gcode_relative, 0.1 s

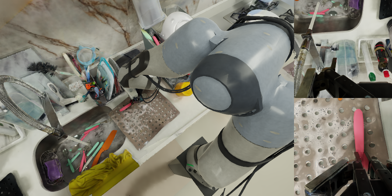R 475 -182 235, -5 41 -91, 100 2 -4, 12. L 346 352 594, 48 2 -88, 2 100 3, 88. Camera 131 -47 1014, 36 -26 -90, -58 -81 0

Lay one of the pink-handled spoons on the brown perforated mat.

T1 G91 G1 X-0.4 Y0.3 Z0.0 A0.0 B0.0 C0.0 S0.2
T2 G91 G1 X0.0 Y0.0 Z0.0 A0.0 B0.0 C0.0 S87.7
